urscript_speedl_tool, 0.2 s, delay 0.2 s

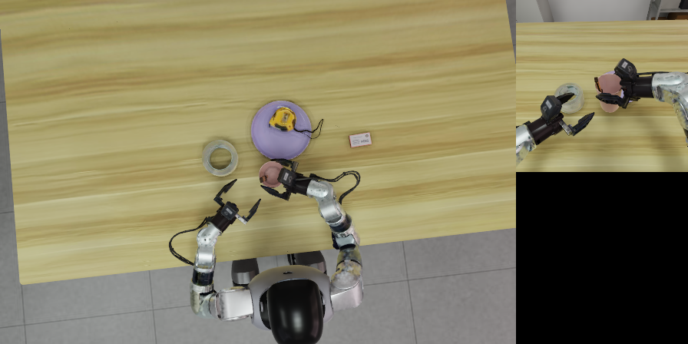R 34 1223 76, -84 45 31, -36 -3 -93, 74. L -33 1249 26, 63 17 76, -77 1 64, 84. Camera 1412, 0 100 7, 100 0 0

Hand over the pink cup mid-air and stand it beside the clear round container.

speedl(in_tool([-0.003, 0.000, -0.001, 0.03, -0.03, 0.08]), a=5) # right
rq_move(152) # right
speedl(in_tool([0.000, -0.014, 0.020, 0.08, 0.00, 0.01]), a=5) # left
rq_move(0) # left
